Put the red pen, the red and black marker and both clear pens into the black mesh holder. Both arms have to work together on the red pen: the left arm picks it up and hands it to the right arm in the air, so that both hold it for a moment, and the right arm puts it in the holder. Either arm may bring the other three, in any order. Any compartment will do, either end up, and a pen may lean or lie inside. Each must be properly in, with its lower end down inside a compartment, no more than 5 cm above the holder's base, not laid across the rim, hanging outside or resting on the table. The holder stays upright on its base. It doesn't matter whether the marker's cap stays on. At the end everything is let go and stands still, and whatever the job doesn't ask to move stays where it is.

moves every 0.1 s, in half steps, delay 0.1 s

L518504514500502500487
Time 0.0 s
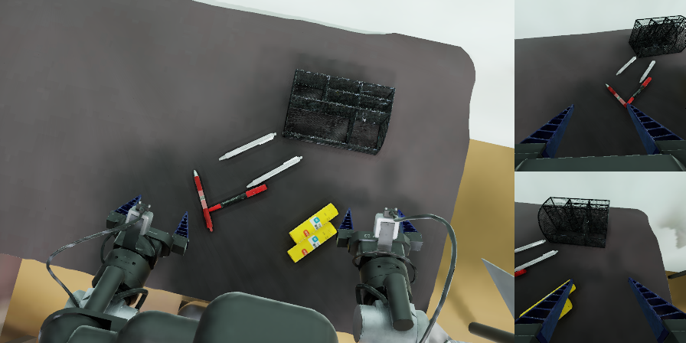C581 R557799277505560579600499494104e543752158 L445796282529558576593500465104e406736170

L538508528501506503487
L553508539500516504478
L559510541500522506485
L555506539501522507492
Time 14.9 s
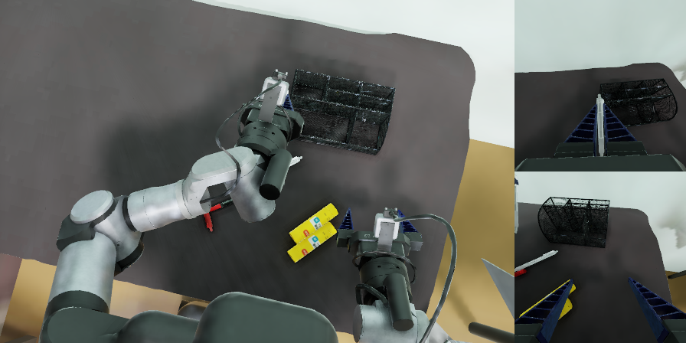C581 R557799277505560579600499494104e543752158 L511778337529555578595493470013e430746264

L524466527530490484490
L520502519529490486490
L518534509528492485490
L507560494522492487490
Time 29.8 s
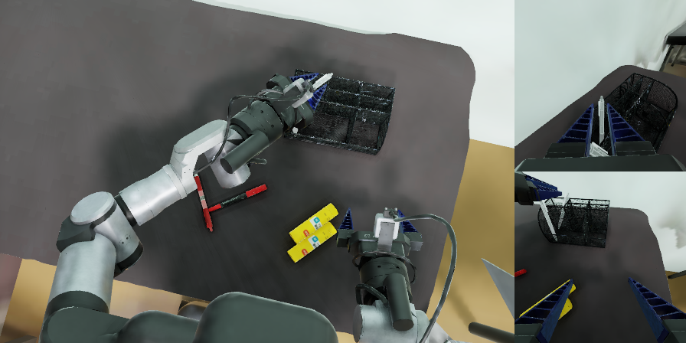C581 R557799277505560579600499494104e543752158 L528789343572536560558515420028e426744266

L473488455489506517500
L476492452488506519500
L467502443481506525500
L479496461489504517500
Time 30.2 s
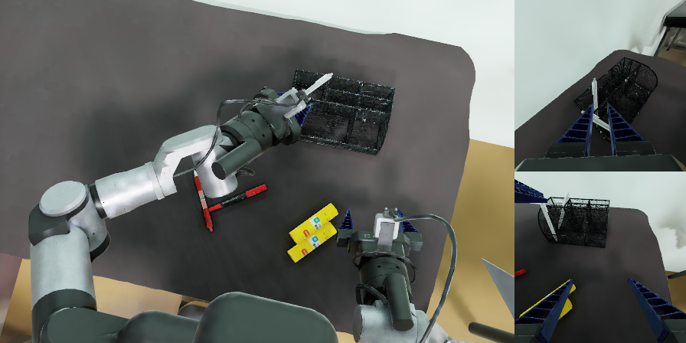C581 R557799277505560579600499494104e543752158 L520789333567554551553514416028e416738270

L482500460488504519500
L470512445481504525500
L477502465491506518500
L478508463489506517500
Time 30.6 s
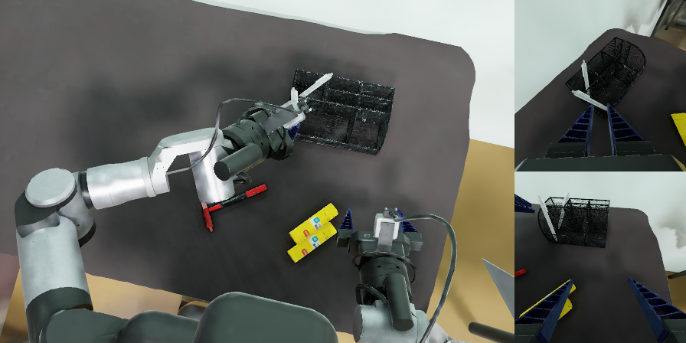C581 R557799277505560579600499494104e543752158 L516791325560566544550512414028e414732274

L468520451483504526500
L480510464488504519500e506492507
L480512464489504517500e509496506
L470522451482502523500
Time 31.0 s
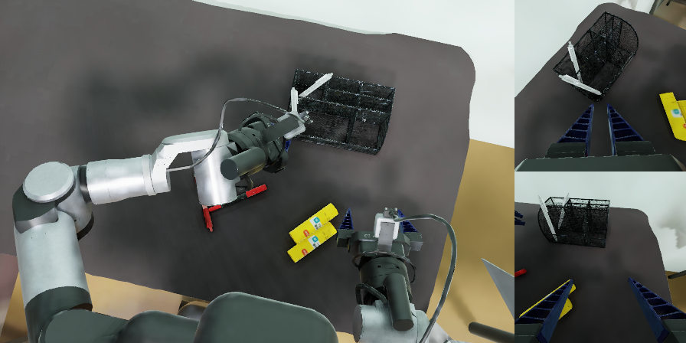C581 R557799277505560579600499494104e543752158 L511794316550579535545511412028e414729276

L481514462486504518500
L484512465489504517500
L471524454483504526500
L479520466486504518500
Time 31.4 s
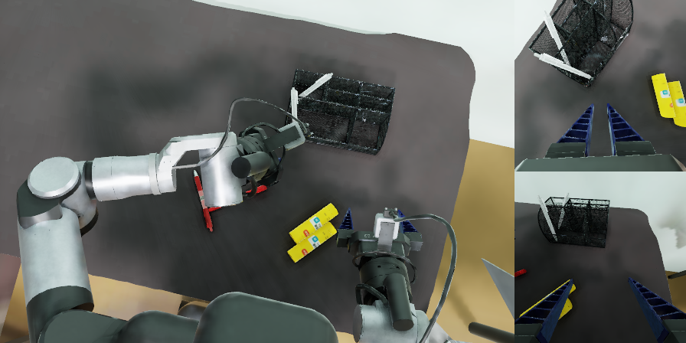C581 R557799277505560579600499494104e543752158 L504799305536591522541506409028e418727278

L481518471489504517500
L472524463485504522500
L479520466486504518500
L481516477493500512500e510512496
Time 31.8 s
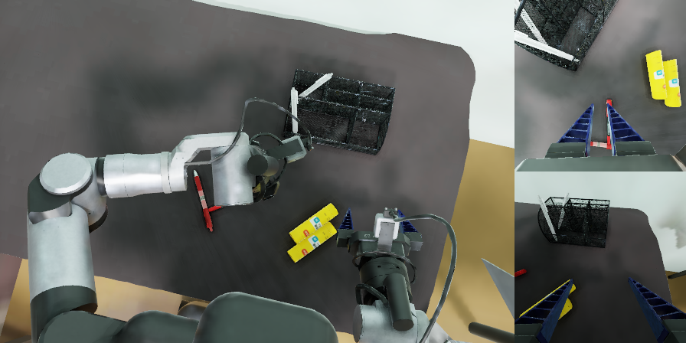C581 R557799277505560579600499494104e543752158 L500803298524596512538502408028e421727279

L486516477494500509500e505514493
L489514478496500505500
L491510484496502505500
L491510485
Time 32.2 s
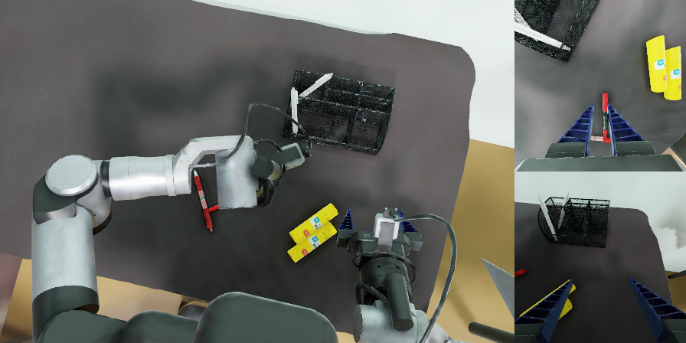C581 R557799277505560579600499494104e543752158 L497806294519598508538501407028e423728278

L492508488499500504500
L491508490
L496506490499500504500
L496506490
